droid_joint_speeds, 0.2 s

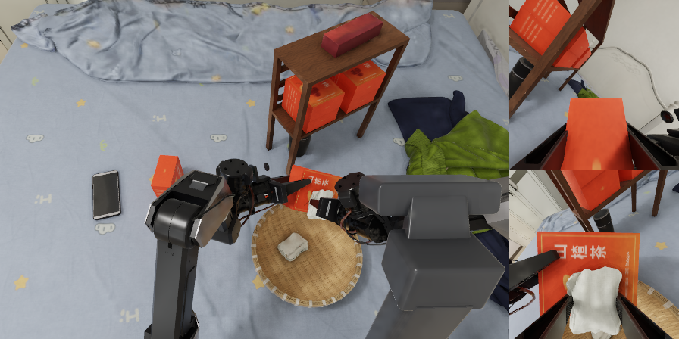R joints 57 108 -65 -9 -30 45, 331 5 191, 60 34 -73, 0 -91 -42, 42. L joints -21 112 -40 -72 -44 -25, 388 55 208, 37 -92 -13, -63 -35 69, 49. Camera 0 194 876, 53 -4 -85, -4 -100 2

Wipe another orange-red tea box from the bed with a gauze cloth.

[-0.18, -0.06, -0.28, 0.23, 0.13, -0.12, 1.00, 0.02, 0.00, -0.02, 0.01, -0.03, 0.00, 0.93]
